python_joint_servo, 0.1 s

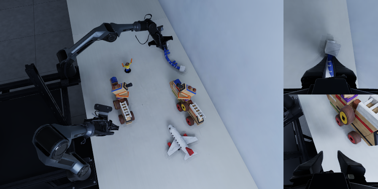R joints 38 79 -21 59 30 -79, 131 -92 77, 2 54 -84, 90 -38 -22, 45. L joints 10 156 -136 -14 50 -51, 617 376 21, 47 -8 -88, 81 -35 47, 16. Camera 180 -662 1129, 15 54 -83, 97 -26 0
right.servo_j([0.668, 1.385, -0.375, 1.031, 0.520, -1.374])
right.gripper.move(0.045)
left.servo_j([0.180, 2.730, -2.377, -0.241, 0.866, -0.887])
left.gripper.move(0.016)

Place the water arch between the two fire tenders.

right.gripper.move(0.046)
left.servo_j([0.182, 2.730, -2.380, -0.236, 0.877, -0.889])
left.gripper.move(0.002)
